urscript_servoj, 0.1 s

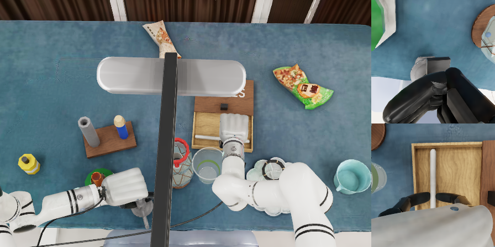R joints 71 -104 13 -68 4 63 -53, 502 -126 12, 3 26 -96, 100 -10 1, 9, tips 3 104 112, -12 115 144, -18 70 92, -34 75 80, -51 77 69. L joints -57 -83 20 -79 103 68 6, 292 103 69, -18 -27 -95, 32 -93 20, 25, tips -2 98 118, 17 122 145, 20 69 88, 37 74 78, 53 77 69. Camera 7 -18 1209, 42 0 -91, 0 -100 0
servoj([1.2456, -1.8237, 0.2261, -1.1832, 0.0665, 1.1006, -0.9222]) # right
rq_move(233) # right
set_thumb([0.003, 0.104, 0.112]) # right
set_index([-0.012, 0.115, 0.144]) # right
set_middle([-0.018, 0.070, 0.092]) # right
set_ring([-0.034, 0.075, 0.080]) # right
set_little([-0.051, 0.077, 0.069]) # right
servoj([-0.9896, -1.4551, 0.3404, -1.3817, 1.8048, 1.1885, 0.1029]) # left
rq_move(193) # left
set_thumb([-0.002, 0.098, 0.118]) # left
set_index([0.017, 0.122, 0.145]) # left
set_middle([0.020, 0.069, 0.088]) # left
set_ring([0.037, 0.074, 0.078]) # left
set_little([0.053, 0.077, 0.069]) # left

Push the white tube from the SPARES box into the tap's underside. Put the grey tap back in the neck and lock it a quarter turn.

servoj([1.2428, -1.8277, 0.2248, -1.1809, 0.0657, 1.1030, -0.9212]) # right
rq_move(255) # right
servoj([-0.9851, -1.4551, 0.3406, -1.3779, 1.8104, 1.1920, 0.1001]) # left
rq_move(234) # left
